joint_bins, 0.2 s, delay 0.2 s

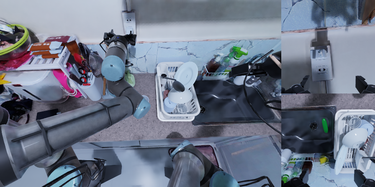R joints 44 -127 110 -95 -71 -41, 371 -371 444, 49 -3 -87, 2 100 -2, 88. L joints 44 -83 115 -201 -42 -3, 639 118 458, 99 4 -12, -3 99 10, 88. Camera 75 -2 772, 53 3 -85, 3 -100 -2

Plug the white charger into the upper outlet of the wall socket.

128 128 128 128 128 128 255 124 134 129 113 133 130 255
